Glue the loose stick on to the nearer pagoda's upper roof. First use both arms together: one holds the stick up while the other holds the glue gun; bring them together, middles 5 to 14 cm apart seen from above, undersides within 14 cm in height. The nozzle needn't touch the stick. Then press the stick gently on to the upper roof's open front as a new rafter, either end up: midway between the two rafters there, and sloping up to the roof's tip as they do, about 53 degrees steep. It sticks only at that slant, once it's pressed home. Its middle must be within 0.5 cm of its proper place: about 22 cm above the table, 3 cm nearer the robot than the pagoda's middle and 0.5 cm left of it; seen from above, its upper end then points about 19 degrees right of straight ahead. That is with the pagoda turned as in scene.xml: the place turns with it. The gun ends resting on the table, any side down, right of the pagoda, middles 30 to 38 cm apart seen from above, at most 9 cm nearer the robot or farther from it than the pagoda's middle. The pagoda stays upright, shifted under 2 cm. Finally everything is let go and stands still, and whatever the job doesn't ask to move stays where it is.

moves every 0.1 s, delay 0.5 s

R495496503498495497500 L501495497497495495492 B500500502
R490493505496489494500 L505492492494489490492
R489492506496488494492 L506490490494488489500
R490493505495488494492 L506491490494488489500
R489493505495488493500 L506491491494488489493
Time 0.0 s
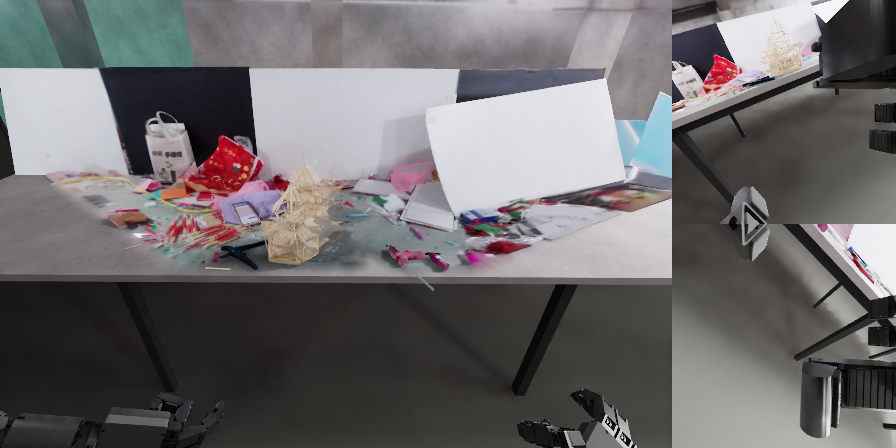C530 R610674340482569570402492483124e605639236 L406677351472547584595505530129e389634262 E500530

R489493506496488493500 L506490491494489488493
R489493506496488494493 L506490491494489488500
R489493505495488494493 L506490491494488489500
R489493505495487494500 L506490491494488489493
R489492506496487494500 L506490491493488489493
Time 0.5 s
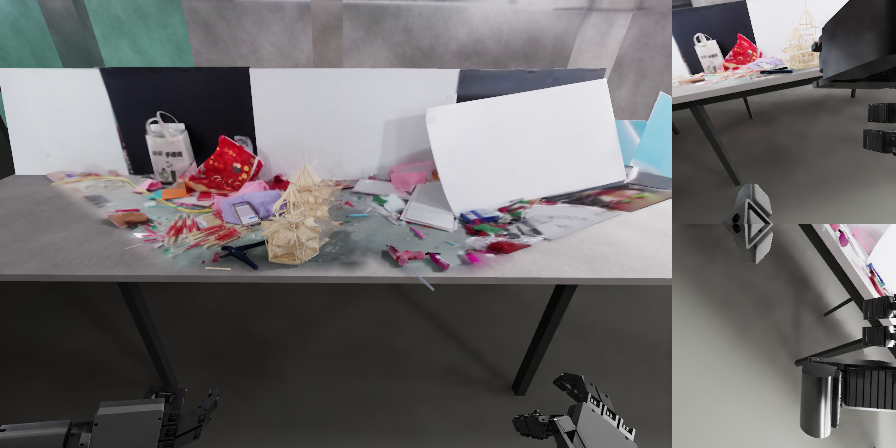C530 R605669344478577560407501464115e614637235 L407670347464562570586493551113e397636258 E500530

R489493505496488493493 L506490491493488489500
R489493505495488493493 L506490491494488489500
R489493505495488494500 L505490491494488489493
R489493506495488494500 L505490492494488488493e519498488
R489493506495488494492 L505490492494488489500e518498486
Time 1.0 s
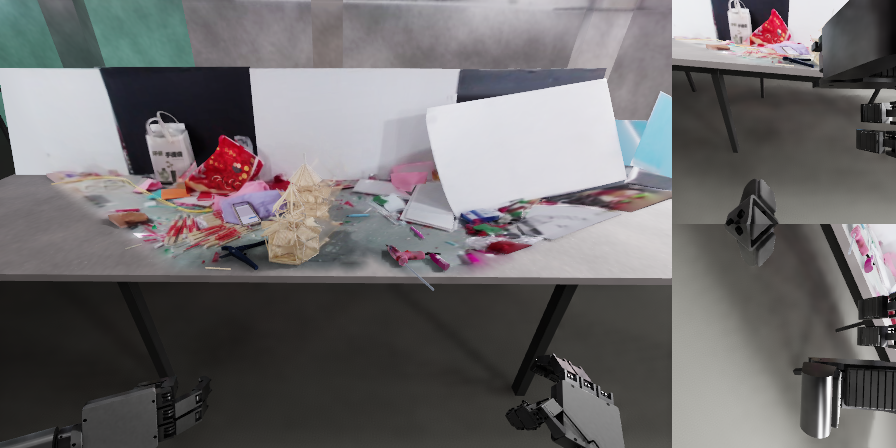C530 R600664348475583549416506446106e624635236 L408664343464575555572484568105e407637254 E500530

R489493505496488494492 L504490492494487489500
R489493505496488493500 L505490492494488489493
R489493505495488494500 L505490492494488489493
R489493506495488494493 L505489492494488489500e516496483
R489493506495488494493 L504490491494488489500e513497480
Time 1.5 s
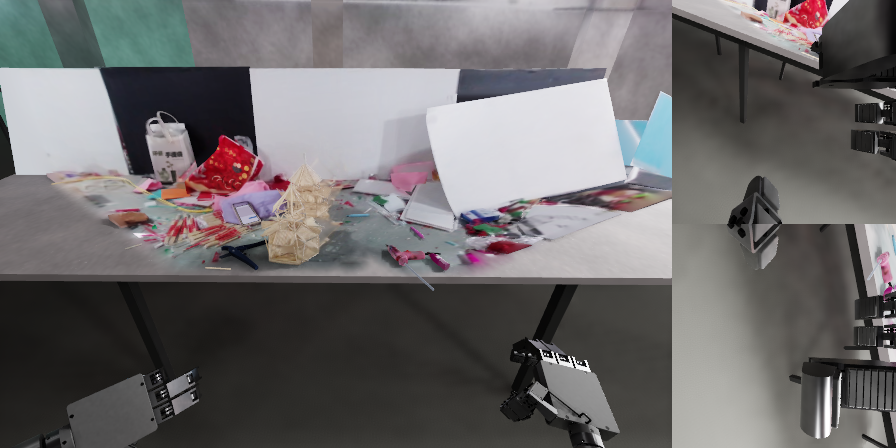C530 R594659351476590536431510429096e636629241 L410658339470588537550481585097e418636250 E500530

R489493505495488494500 L504491491494488489494
R490493505496488493500 L505489492494488489494
R490493505496488493493 L504489492494487489500e516493484
R490493506495489494493 L504490492494487489500e512494479
R490493506495489494500 L504490492494488489493
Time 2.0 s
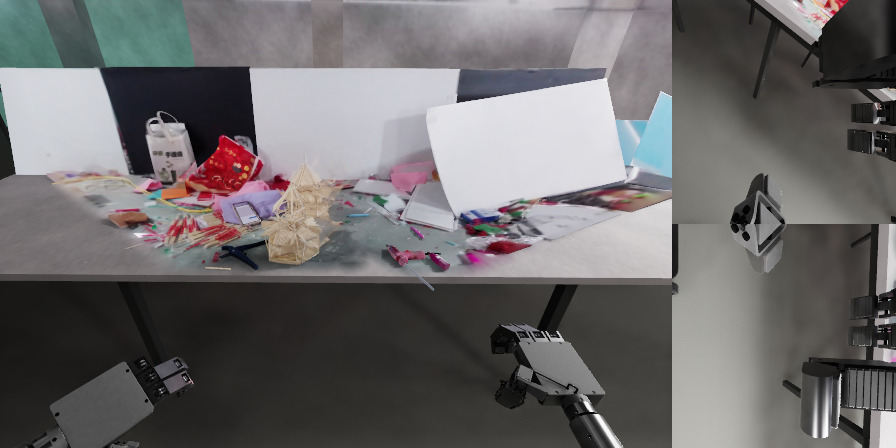C530 R587653356480596522452510413082e646620252 L411651334484597519523485596090e430633244 E500530

R491493506495488494500 L504490491493488489493
R490492506495488494493 L503489492493488489500e514490486
R491493506495489493493e503479518 L503490492494488489500e510492482
R491493506495489494500e501481517 L503490492494488489493
R489493505495489495500 L503490492493487488493
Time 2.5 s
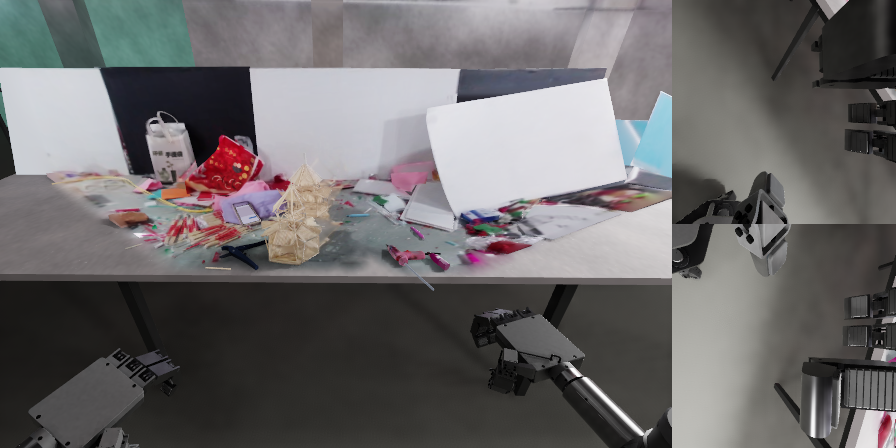C530 R581648359487598512471508405075e653609264 L413645330500600507499493600080e438629238 E500530

R495497503497494497500 L501495495496492494500e508493491
Le497502489
R502503499
R502503499
R501504498
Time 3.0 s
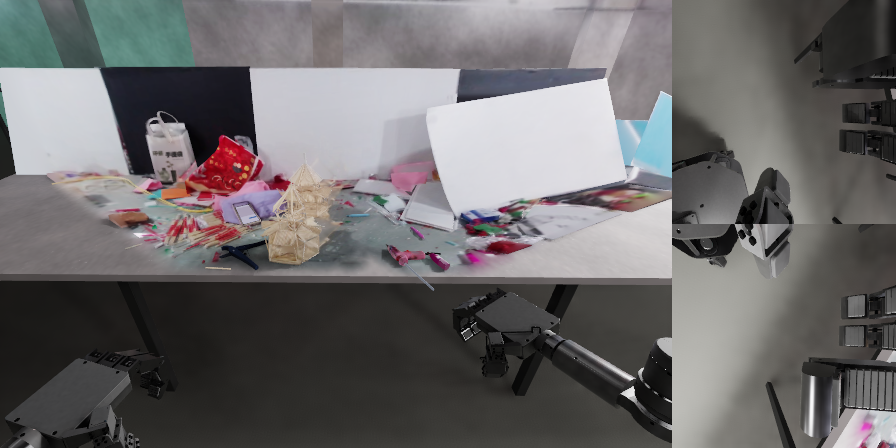C530 R574643363499600501496501400068e656596275 L415638325523597496475510596068e446623233 E500530

R501504498
R502503499
R502503499
R502504498
R501504498
R501504499
R502503499
R502503498
R501503498
R501503499
R502504499
R502504498
R502503498
R501503499
R501504499
R502504498
R502503498
R502503499
R502504499
R502504499
R501503498 E525600
R501503498 E525600
R502504499 E509552
R502504499 E501511
R501503499
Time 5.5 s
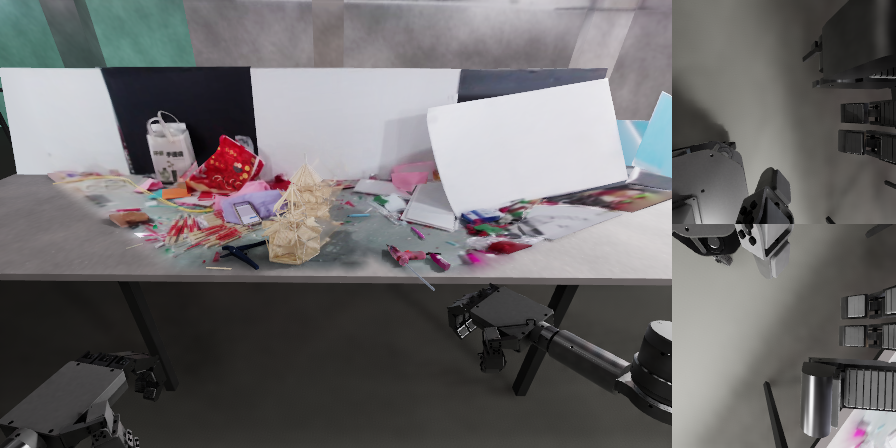C530 R574642364499600500497500400068e656592278 L415638325524597495473511596068e448621231 E501532

R501503498
R502504498 B505501500
R502504498 B510502499
R501503498 B514503499
R501503499 B518504499
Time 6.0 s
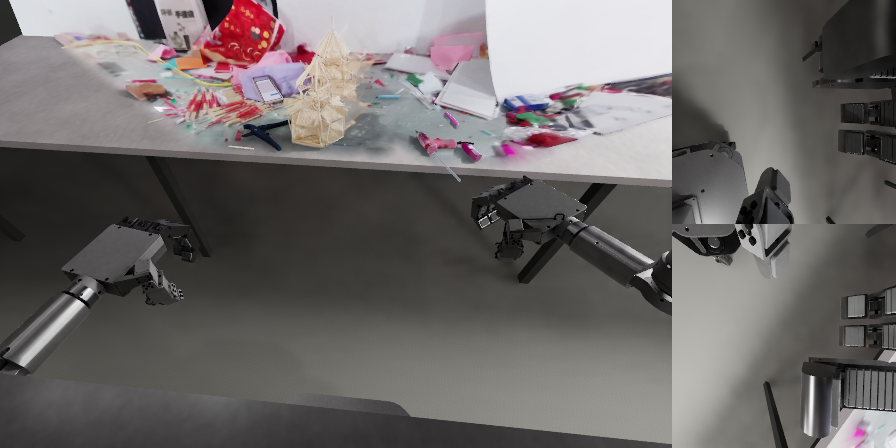C550 R584635353499600500488500401068e658586261 L422631327523597493481511598068e447615231 E505550

R502503499 B519504498
R502504498 B520504498
R501504498 B520504498
R501503498 B520505498
R502503499 B520505498
R501504499 B519505498
R501503498 B519504498
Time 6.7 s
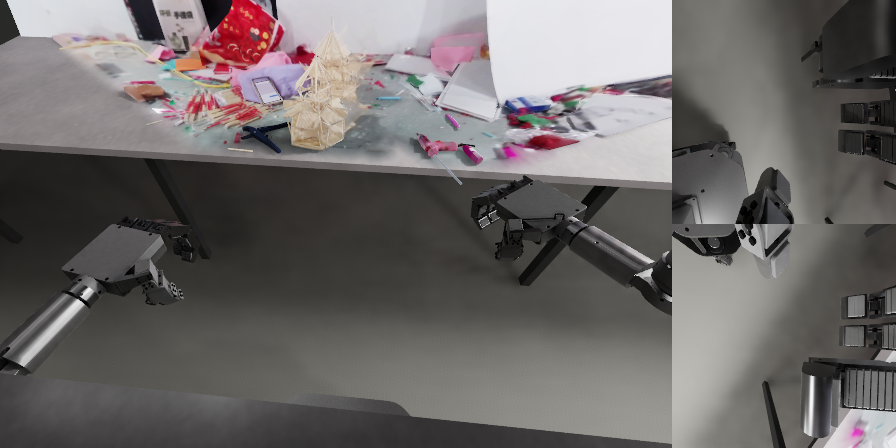C550 R581632353499600500488500401068e654582261 L419628329523597493482511598068e443612232 E505550

R502503498 B519504498
R501503499 B520504498
R501504499 B520505498
R502504498 B520505498
R502503498 B520505498
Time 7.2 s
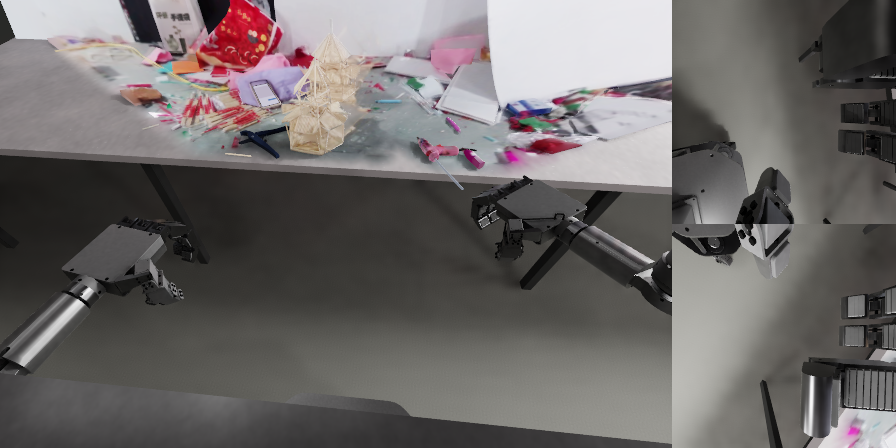C550 R584632361499600500489500401068e658582269 L422628335523597493481511597068e448611239 E505550

R501503499 B520504498
R501504498 B519504498
R502504498 B519504498
R502503499 B519505498
R501503499 B520505498
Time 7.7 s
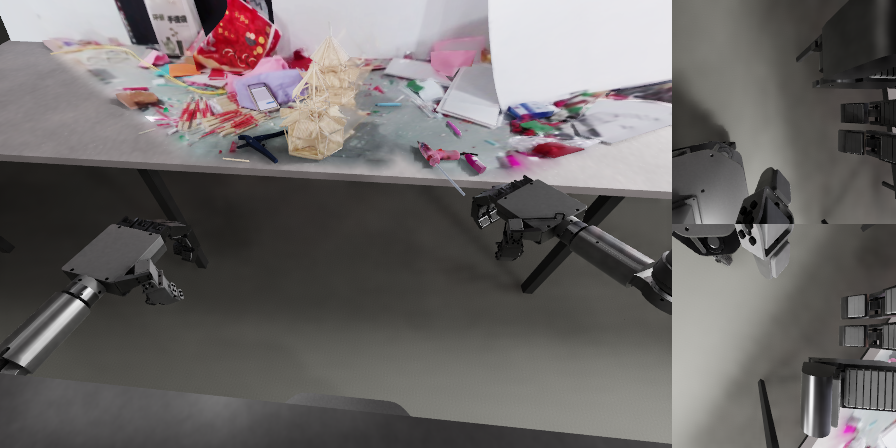C550 R581634358500600500488500401068e655584266 L419630334523597493482511598068e444613237 E505550

R501503498 B520505497
R502504498 B520505498
R502504499 B520504498
R501503499 B520504498
R501503498 B519504498
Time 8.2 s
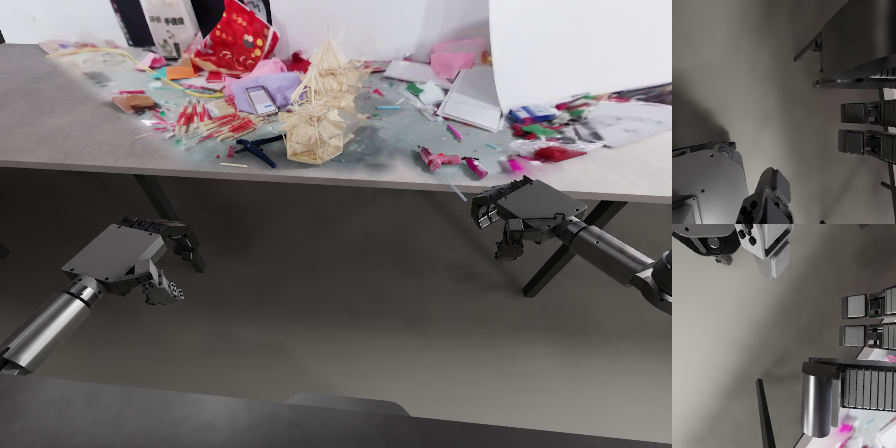C550 R584635355499600500488500401068e658585263 L422631330523597493481511598068e447614234 E505550

R502504498 B519505498
R502504498 B519505498
R501503498 B520505498
R501503499 B520504498
R502503499 B520504498
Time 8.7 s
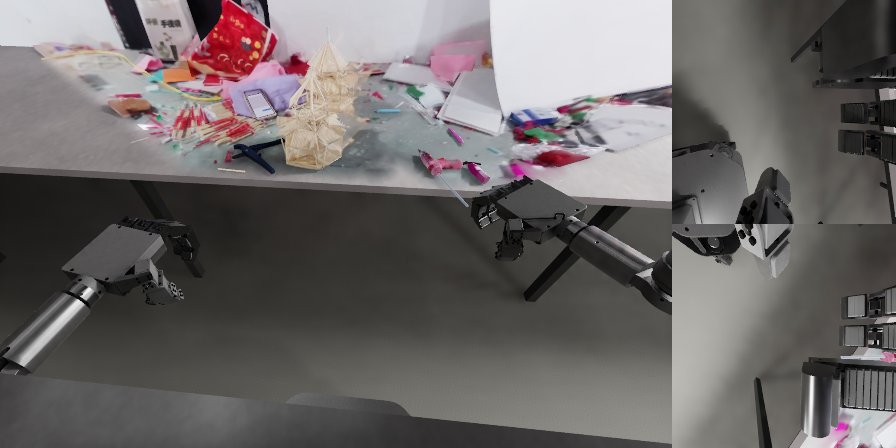C550 R588632355499600500487500401068e661582262 L426628331523597493482511598068e450612235 E505550

R502504498 B520504498
R501504498 B520505498
R501503498 B520505498
R501503499 B519505498
R501503499 B519505498
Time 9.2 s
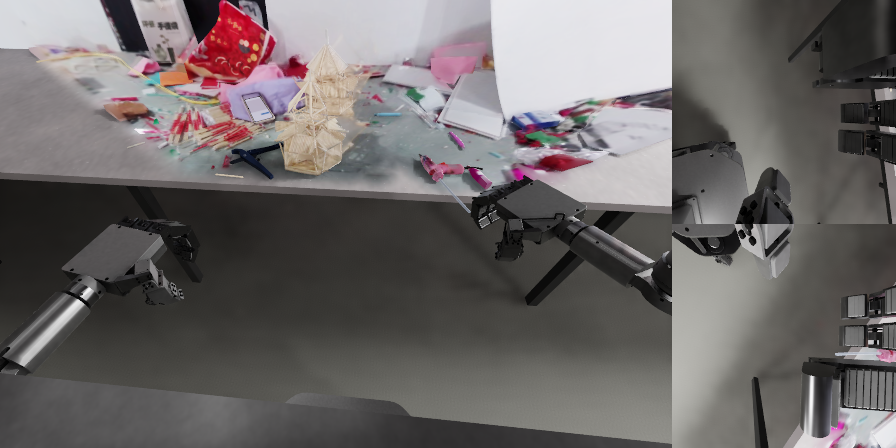C550 R584635354499600500489500401068e659585262 L422631328523597493480511597068e448614231 E505550

R501504498 B519504498
R502504498 B520504497
R502503498 B520504497
R501503499 B520505498
R501504499 B520505498
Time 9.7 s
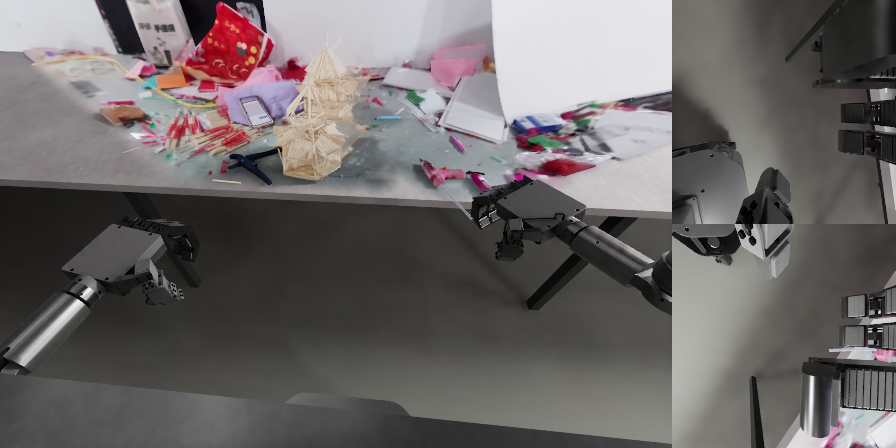C550 R590636355499600500489500401068e665586264 L428632329523597493480511597068e454616233 E505550

R502504498 B520505498
R502503498 B520505498
R501503498 B520504498
R501504498 B519504498
R501503499 B519504498
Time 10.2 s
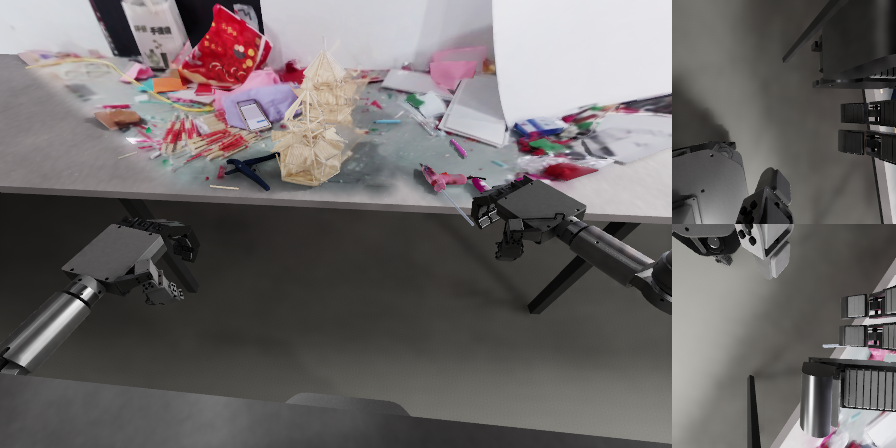C550 R588636350499600500489500401068e663586258 L426632324523597493481511597068e452616228 E505550

R502503499 B519505498
R502504498 B520505498
R501504498 B520505498
R501504498 B520505498
R502503499 B520504498
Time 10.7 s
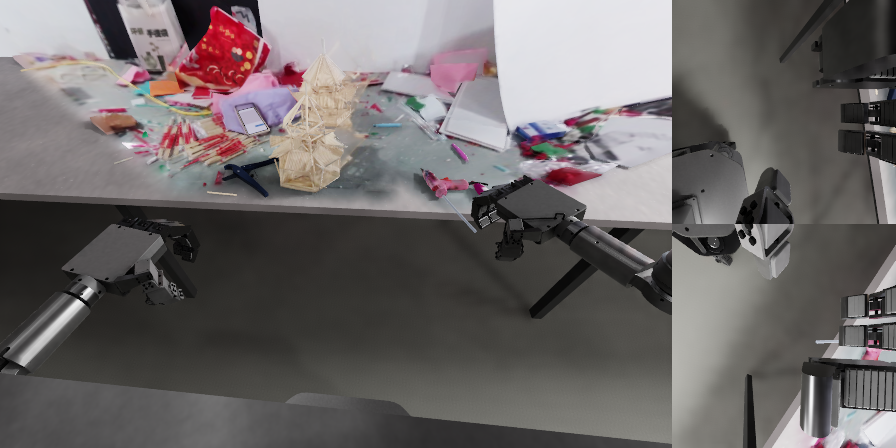C550 R585638356499600500489500401068e659588264 L423634330523597493481511597068e449618234 E505550

R502503499 B520504498
R501503498 B519504498
R501504498 B519505498
R501504498 B519505498
R502503498 B520505498
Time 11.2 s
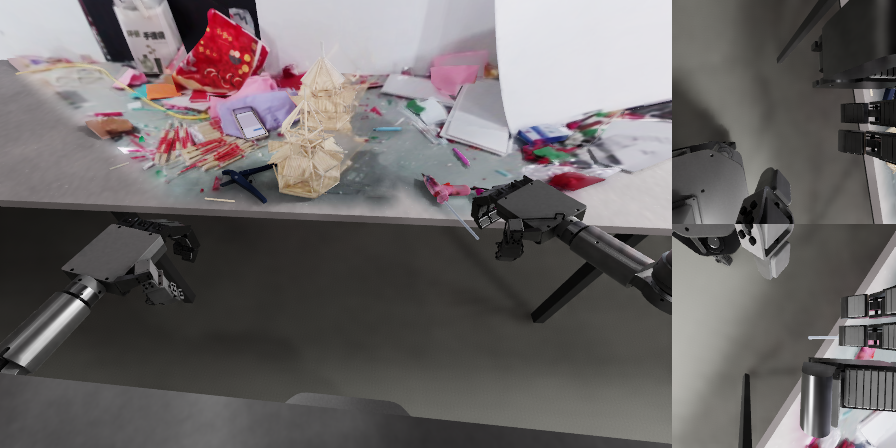C550 R585636353500600500488500401068e659586261 L423632328523597493481511598068e448616231 E505550

R502503499 B520505498
R501504499 B520504498
R501503498 B520504498
R501503498 B520504497
R502504499 B519505498
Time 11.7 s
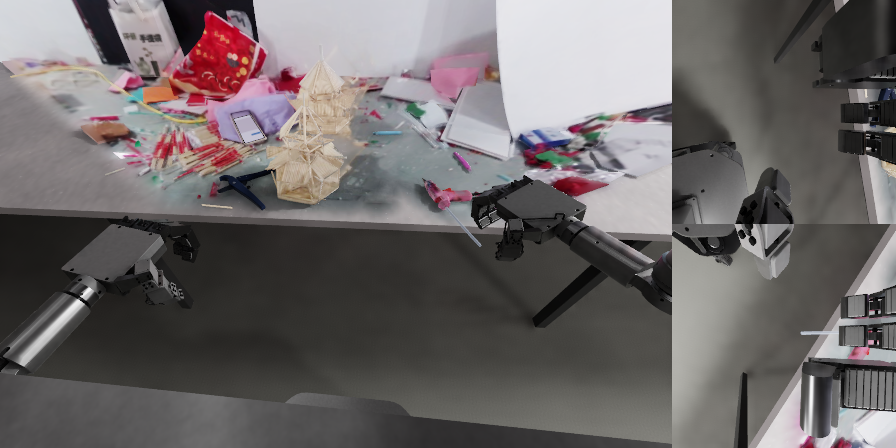C550 R580636354500600500488500401068e654587262 L418632330523597493482511598068e443616233 E505550

R502504499 B519505498
R501503498 B519505498
R501503498 B520505498
R501503498 B520504498
R502504498 B520504498
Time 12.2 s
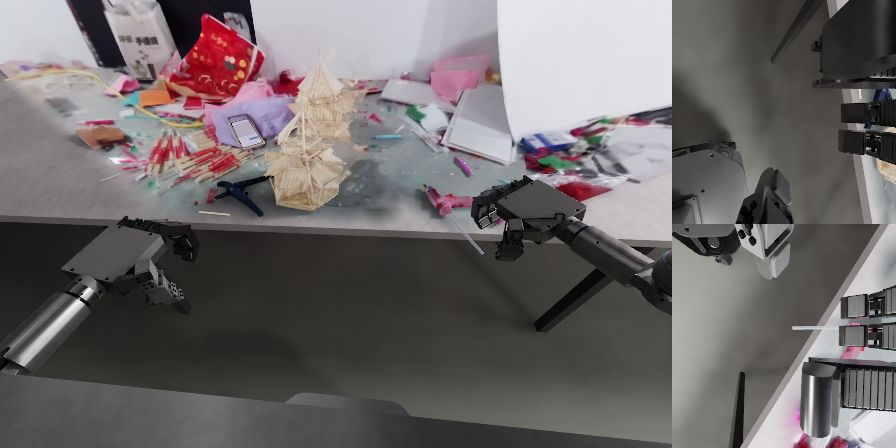C550 R588634353499600500488500401068e662584261 L425629328523597493481511598068e451613232 E505550

R502504499 B520504498
R501503499 B520505498
R501503498 B519505497
R502503498 B519505498
R502504498 B519505498
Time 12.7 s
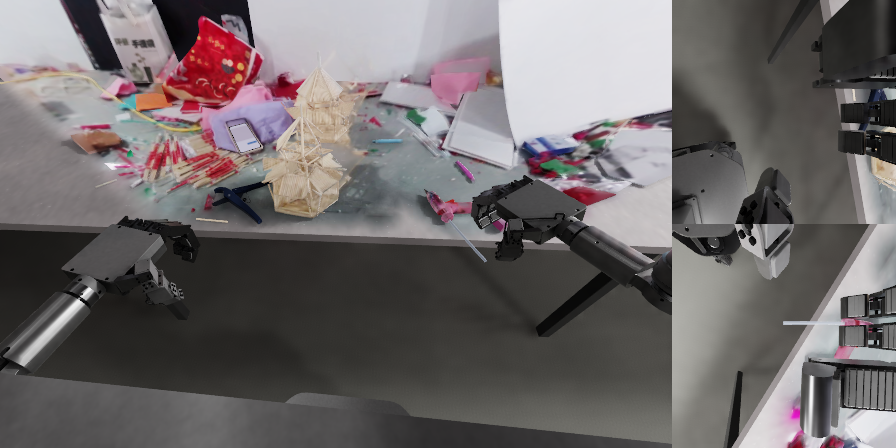C550 R586635352499600500487500401068e659586259 L424631329523597493482511598068e448615232 E505550

R501504499 B520505498
R501503499 B520504498
R501503498 B520504498
R502504498 B520504498
R502504499 B520505498
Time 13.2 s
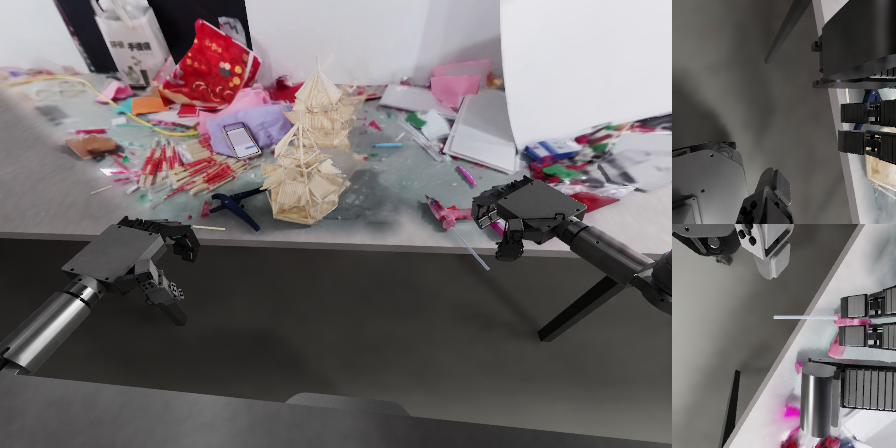C550 R584636354500600500489500401068e659586262 L423632327523597493480511597068e449615231 E505550

R501503499 B520505497
R501503498 B520505498
R502503498 B519505498
R502503498 B519505498
R501504498 B519504498
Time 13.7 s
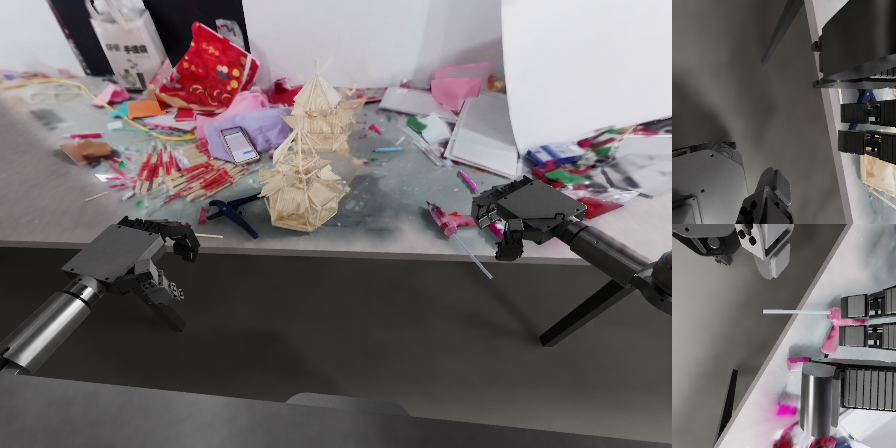C550 R581637356499600500488500401068e655587263 L419632330523597493481511598068e444616234 E505550

R501504499 B520504498
R501503499 B520504498
R501503498 B520505498
R502504498 B520505498
R502504499 B519505498
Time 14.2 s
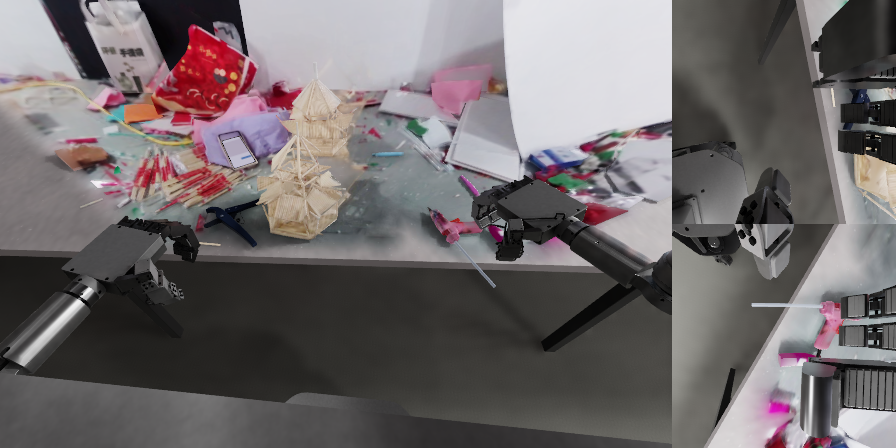C550 R585636352500600500488500401068e658586260 L423631328523597493482511598068e447615232 E505550

R501503499 B519505498
R501503498 B519504498
R501503498 B520504498
R502503498 B520504497
R502503499 B520505497
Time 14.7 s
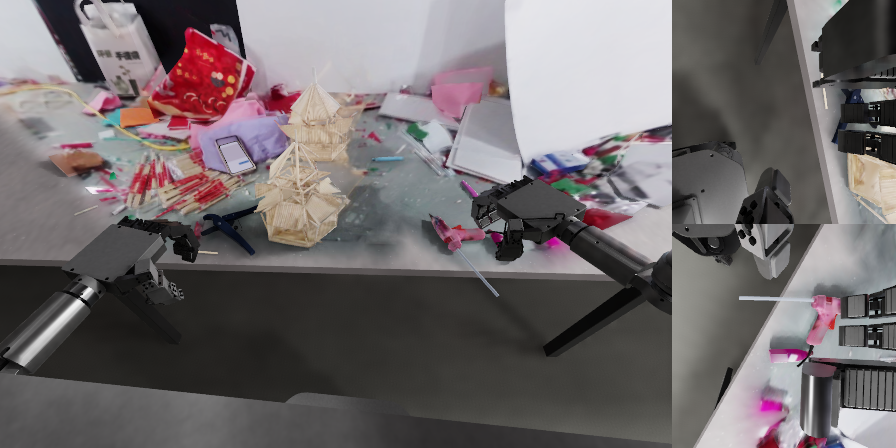C549 R587634353499600500488500401068e661584261 L425629328523597493481511598068e450613232 E505550

R501504499 B520505498
R501504498 B519505498
R501503498 B519505498
R502503498 B519505498
R502504499 B520505498
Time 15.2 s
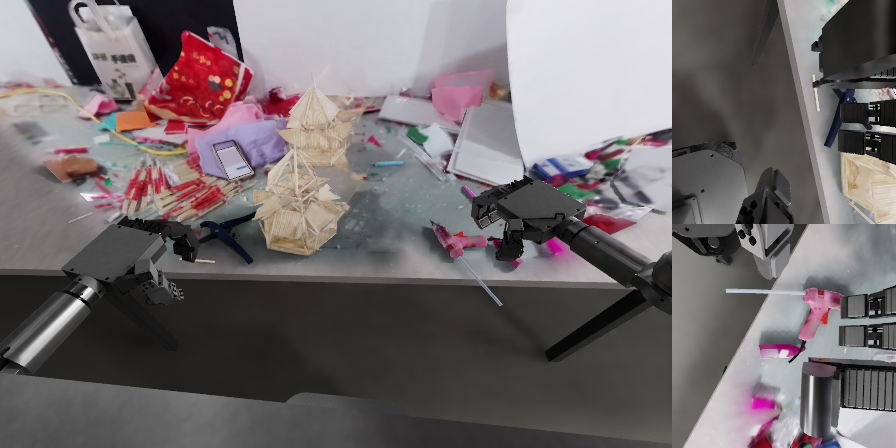C551 R585638353500600500488500401068e659588260 L423634327523597493481511598068e448618231 E505550

R501504499 B520504498
R501503498 B520504498
R501503498 B520504498
R502504498 B519505498
R502504498 B519505498
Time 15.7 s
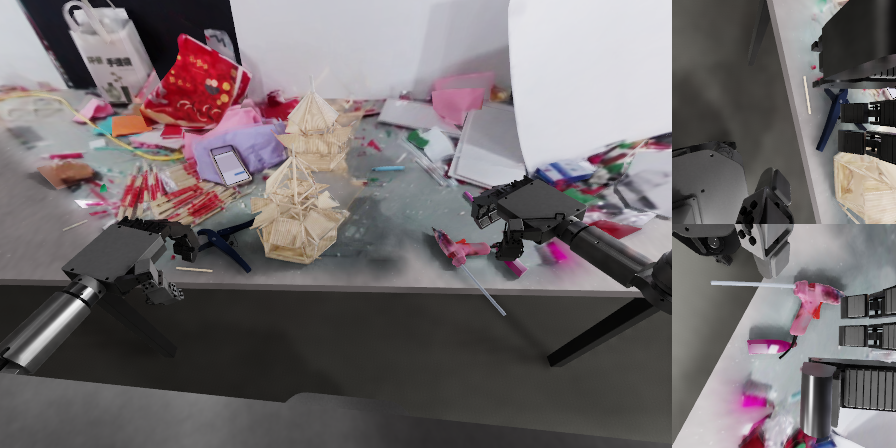C549 R586634356500600500487500401068e659585263 L423630333523597493482511598068e447614236 E505550

R501503499 B519505498
R501503499 B520505498
R501503498 B520505498
R502503498 B515504498
R502504499 B510503499
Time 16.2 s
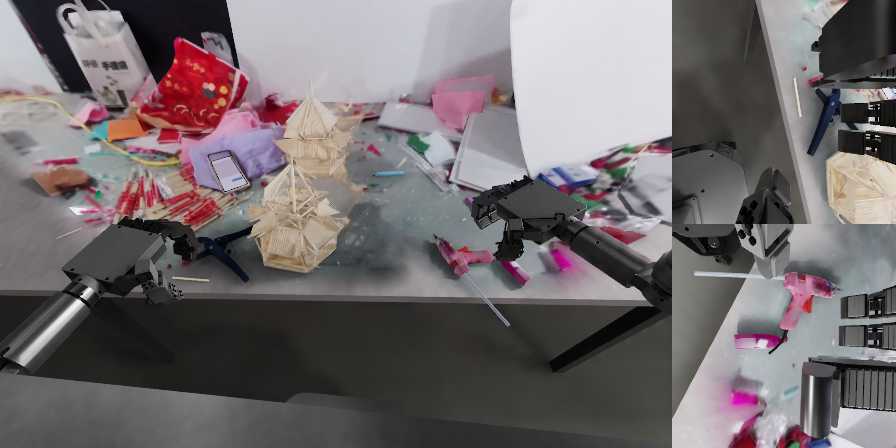C550 R585635357500600500489500401068e659585265 L423630331523597493481511597068e449614235 E505550

R501504499 B505502499
R501503498
R501503498
R502504498
R501503498
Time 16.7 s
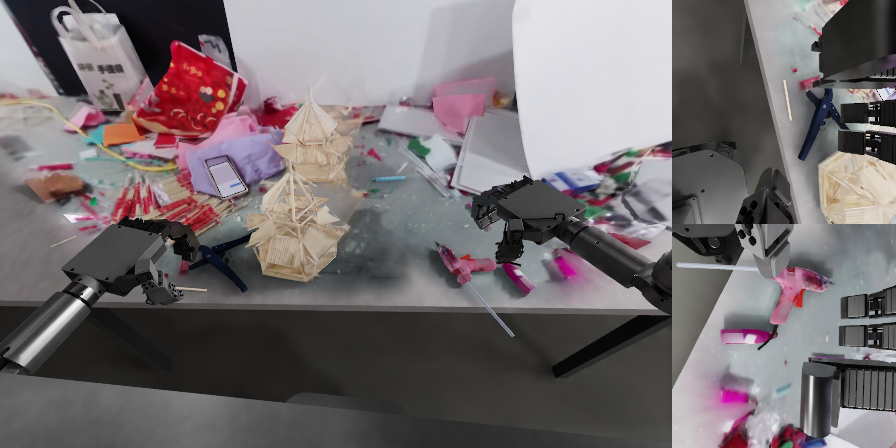C550 R591634354500600500488500401068e665584261 L429630330523597493482511598068e454614233 E505550

R501508499500500499492 L500506500
R501514500500500499492 L500512500500498500500
R500516499 L500514500500497500500e498496481
R499515499499501500500 L500514499500497500500e492500477
R500515499e493519493 L500515498500497500500
R500513499e494518492 L500512499
R498514498499501501496 L500511500500498499500e491501484
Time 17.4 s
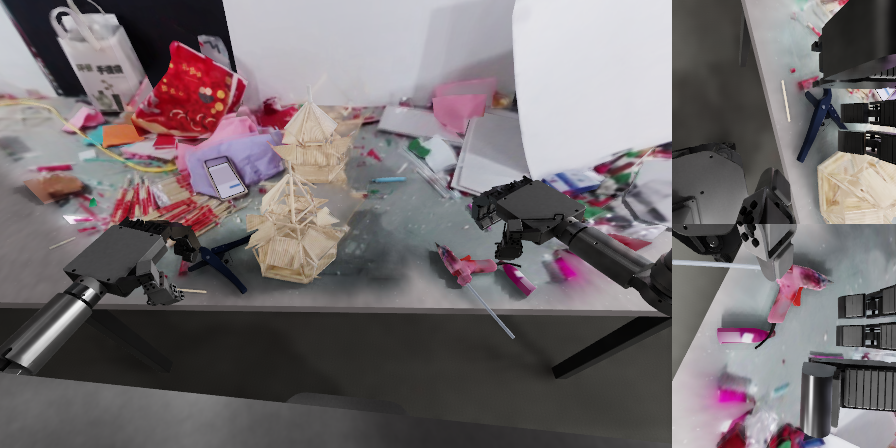C550 R591635354500600501488501401060e664586260 L429631329523597494481511598068e454613232 E505550

R499515499 L500513500500497500500e489501480
R500516499 L500515499500497500500
R500515499 L500514499500497500500
R500515499499501499500 L500513499500497500500e490501485
R500513498 L500510500e484504483
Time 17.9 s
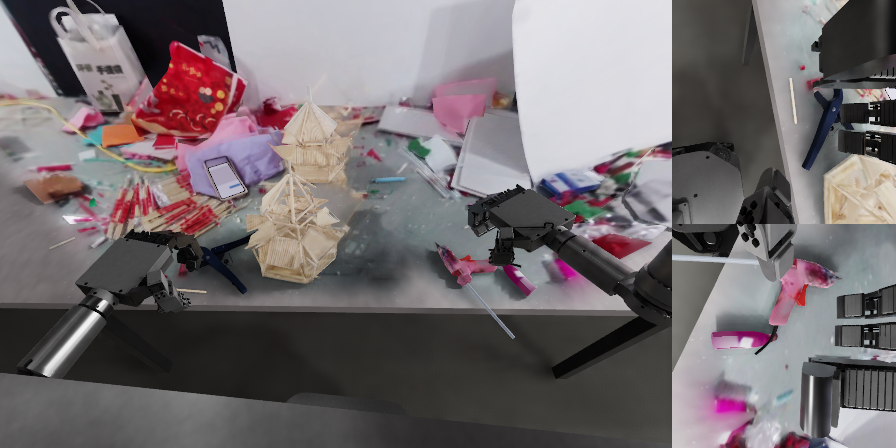C550 R590642354500600501486501401059e661593258 L429639330524597496475510596068e453611224 E505550

R500512498 L500511499500498500500
R501513499 L500512500
R501512499 L500511500500498499500e489503490
R500511498499501500500e494510494 L500509500e487503488
R500511498e494510494 L500509499500498500500
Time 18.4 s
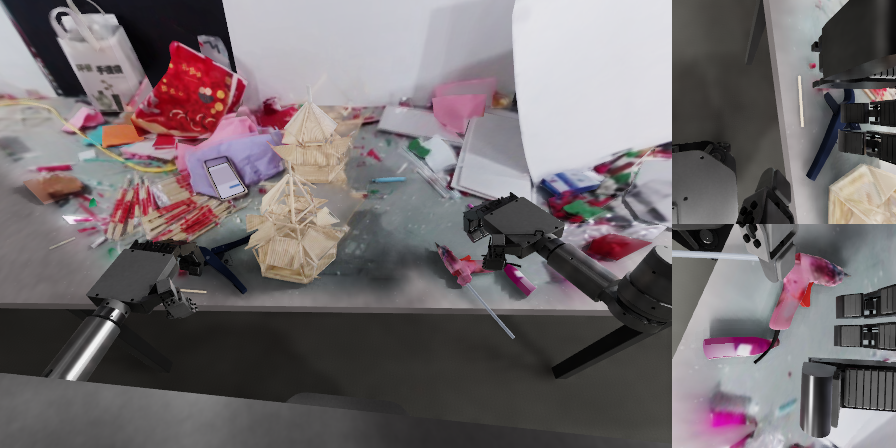C550 R590648355500600501485501401056e658599257 L428646329524597497470510595069e450610217 E505550

R500511498 L500508500
R501510498 L501507500e493502494
R501509498 L500507500500498500500e490502493
R500507498 L500505500
R501507498 L501504499
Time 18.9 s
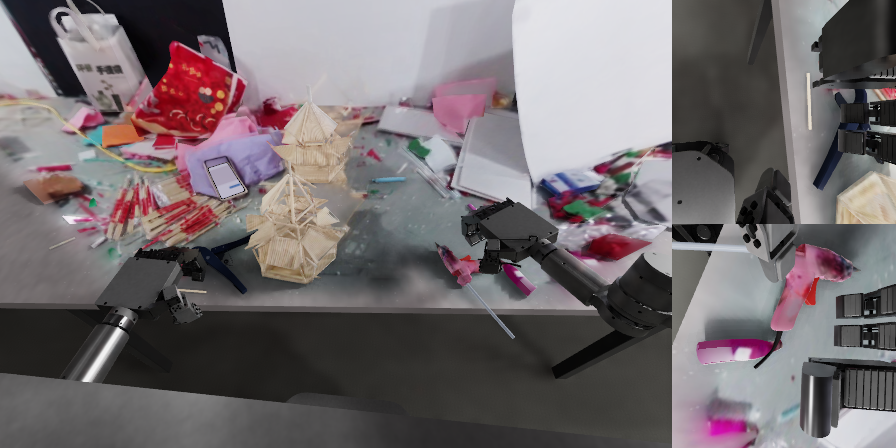C550 R590652355501600501484501401056e655602255 L428651329523597498467510594069e446611213 E505550

R501508498 L500504500
R501508498 L500504500e492504497
R501507498 L500504500e492504496
R501507497 L500504500
R501507497 L500504500
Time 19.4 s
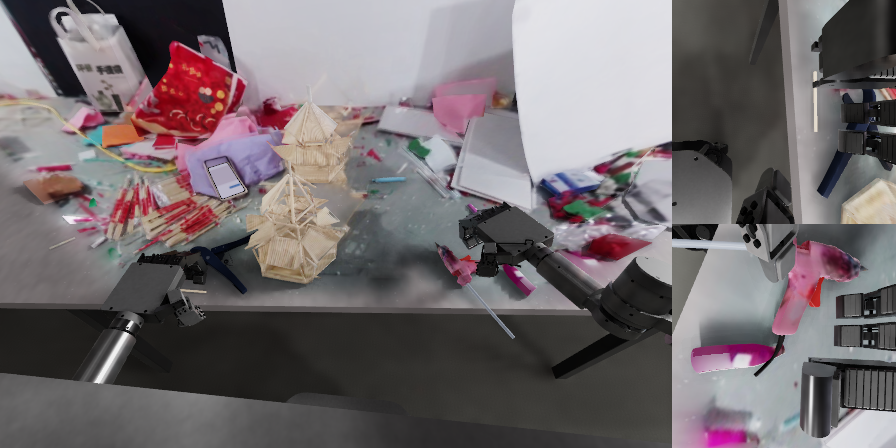C550 R590655355500600500483500401056e654604255 L428654329524597499465510593069e444611212 E505550

R501507498 L500503500
R501506498 L500503500
R501506498 L500503500
R501506498 L500502500
R501506497 L500502500e494503498
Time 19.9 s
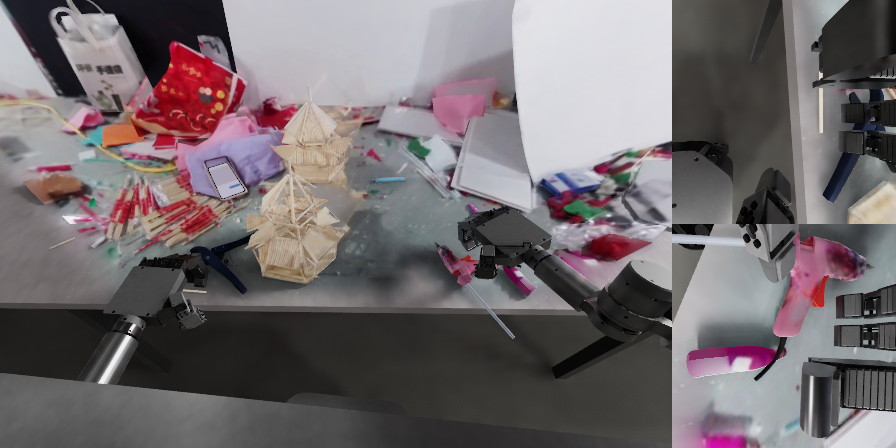C550 R590657355500600500483500401056e653606254 L428657329524597498464510593069e443612211 E505550

R501506497 L500502500e494503498
R501506498 L501502500
R502506498 L500503500
R501506498 L500503500
R501506498 L500502501
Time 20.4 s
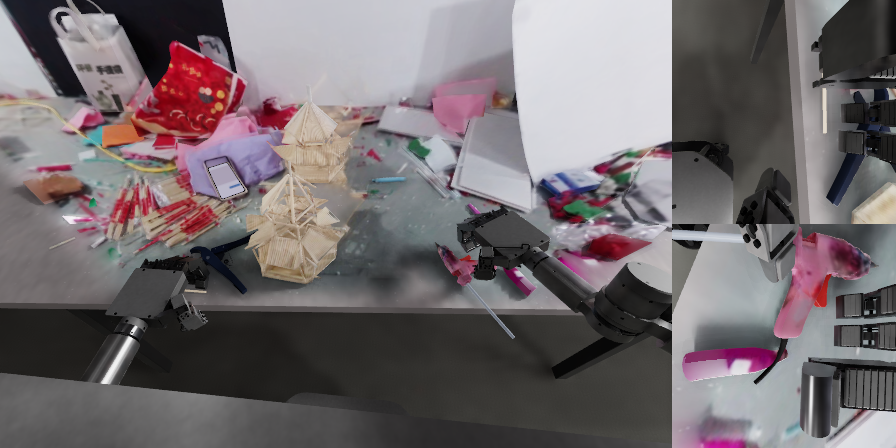C550 R590658356500600500483500401056e652607253 L428658329524597499465510593069e442612211 E505550

R501506497 L500502501
R501506497 L500502500
R501505498
R501503498
R501503497
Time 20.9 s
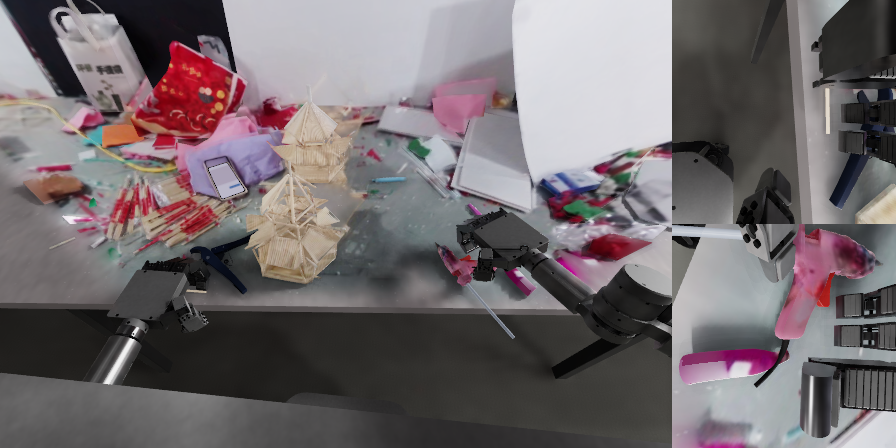C550 R590660356500600500483500401056e651608253 L428659329524597498465510593069e441612211 E505550

R501504497
R501504498
R501503498
R502503498
R501504497
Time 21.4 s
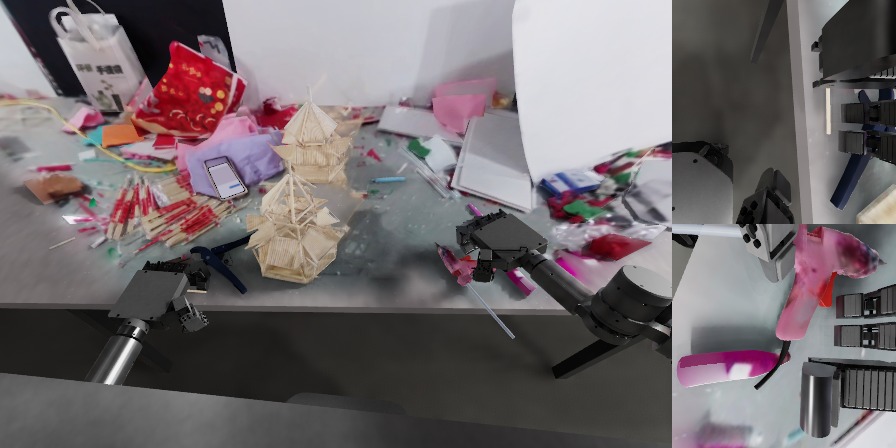C550 R590660356500600500483500401056e651608252 L428660329524597499465510593069e441613211 E505550

R501504497
R501504498
R501504498
R501504497
R502503498
R502503498
R501503497
R501504497
R501504498
R501504498
R501504498
R501503498
R501503497
R501504497
R501504498
R501503498
R501503497
R501505497
R501506498
R501506498
R501506498
R502506497
R502506497
R501506497
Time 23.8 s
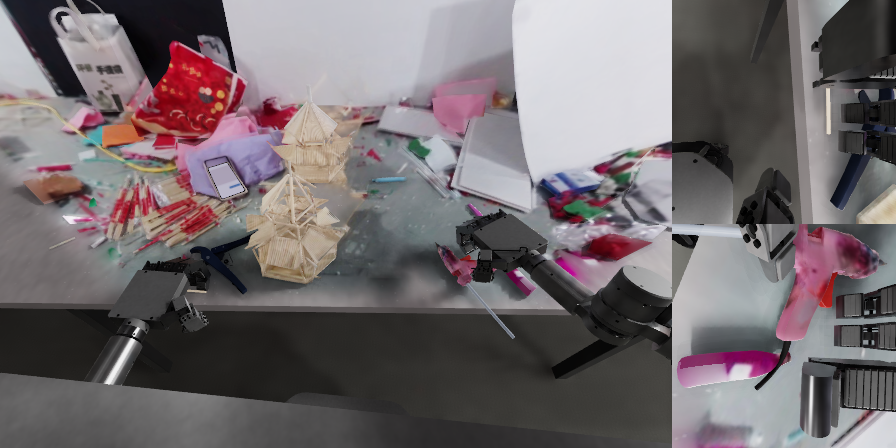C550 R590661356500600500483500401056e651608252 L428660329524597499465510593069e441613211 E505550

R501506498
R501506498
R501506497
R501506497
R501506497
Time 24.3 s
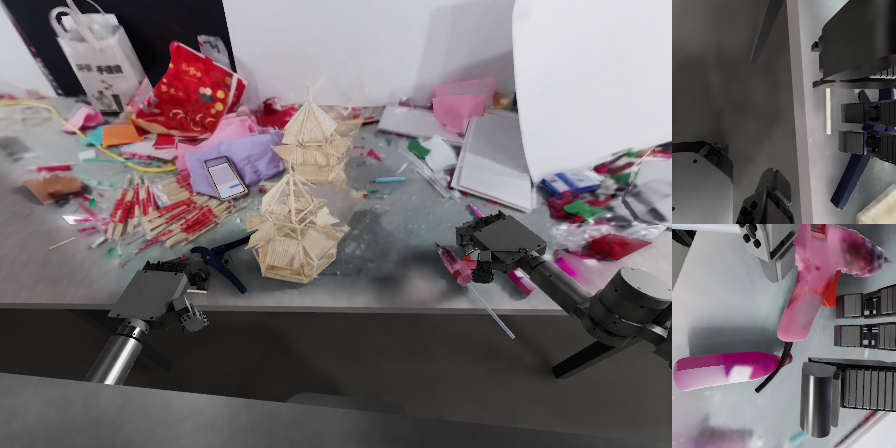C550 R590662356500600500483500401056e650609252 L428660329524597499465510593069e441613211 E505550

R501506497
R501507498
R501506498
R501506497
R501506497
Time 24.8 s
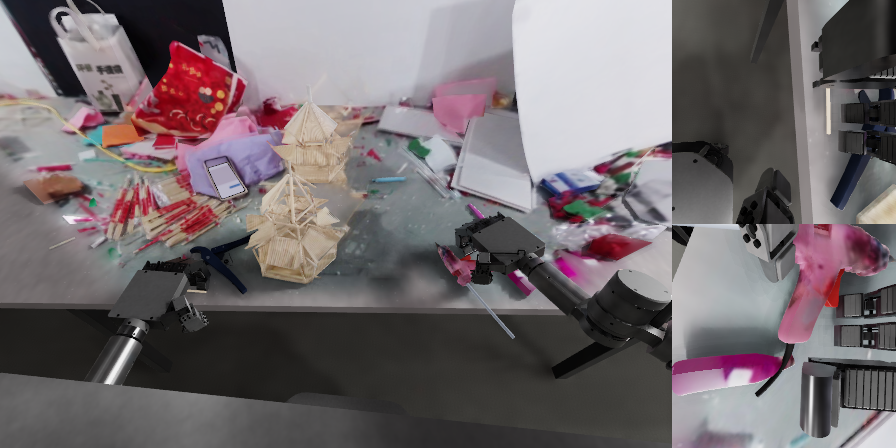C550 R590663356500600501483501401056e649610251 L428660329524597499465510593069e441613211 E505550

R501506497
R501506498
R501506498
R501506497
R500500500
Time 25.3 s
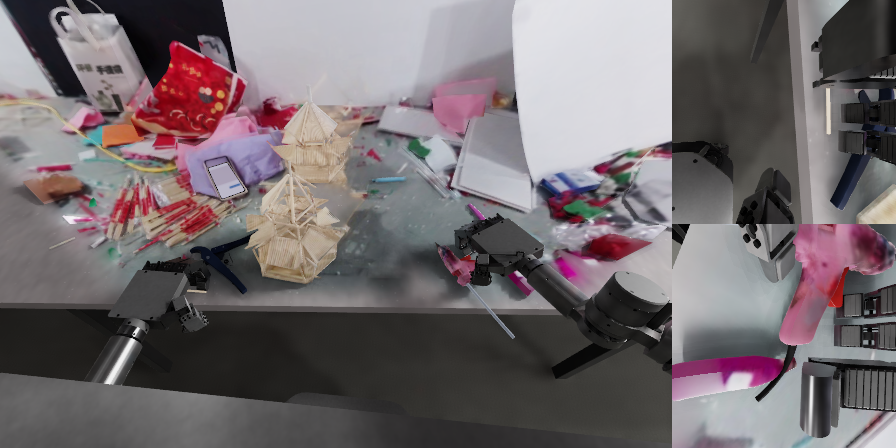C550 R590664356500600501483501401056e648611251 L428660329524597499465510593069e441613211 E505550

R500500500
R501504498
R501504497
R501504497
R501504498
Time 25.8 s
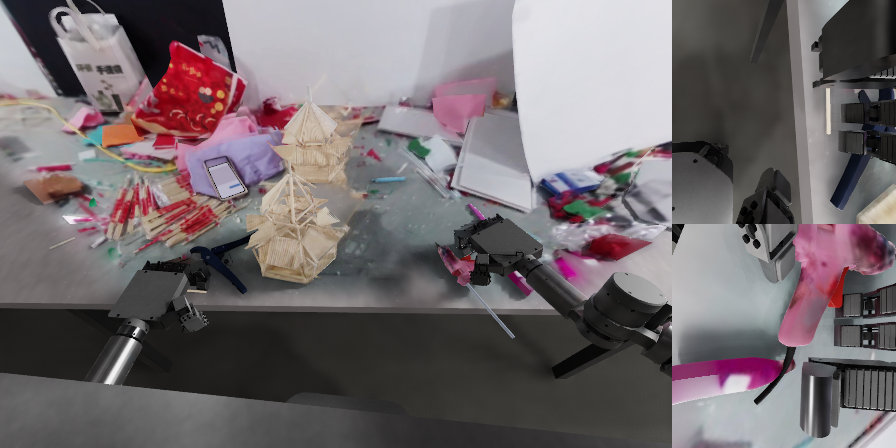C550 R589665356500600501483501401055e648612251 L428660329524597498465510593069e441613211 E505550

R502504498500500500492
R501505497500500500492
R501507497
R501505498
R501505497499500500494
R501507497499500500494
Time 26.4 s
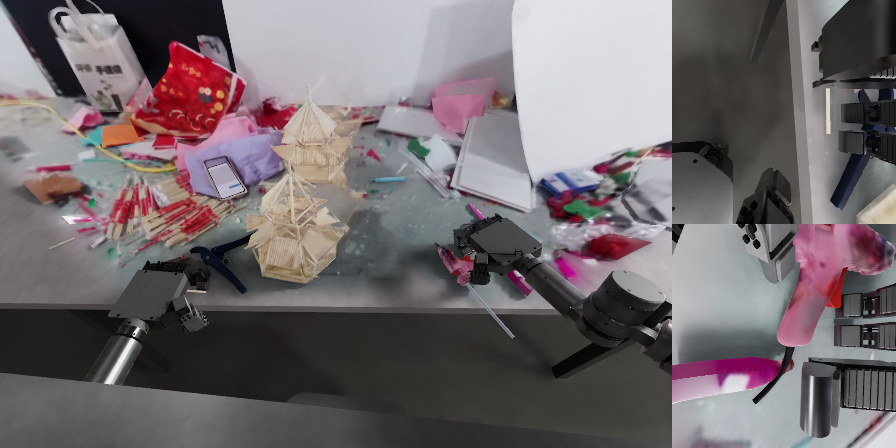C550 R589664356500600501483501401047e648611251 L428660329524597499465510593069e441613211 E505550

R502507497
R502506497
R501506497500499499496
R501506497
R502507497499500499494
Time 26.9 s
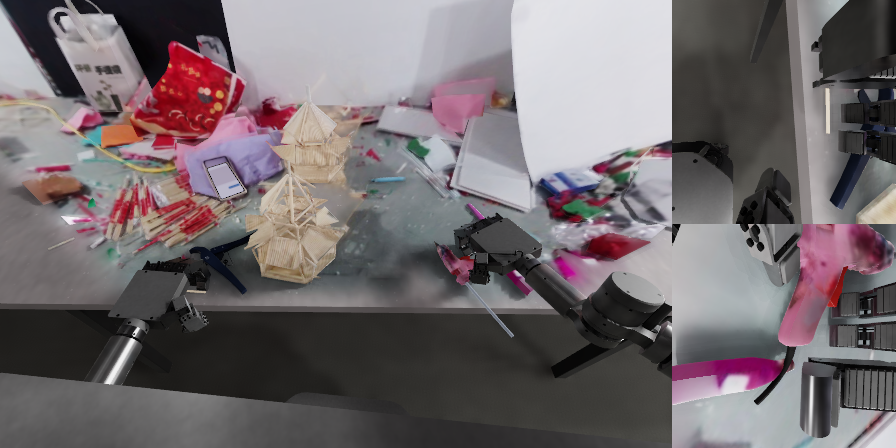C550 R589665357499600501483501401042e647612250 L428660329524597499465510593069e441613211 E505550

R502510494498500499495
R502505496499500499491
R502505496499500499492
R502505497
R501505497499500500506
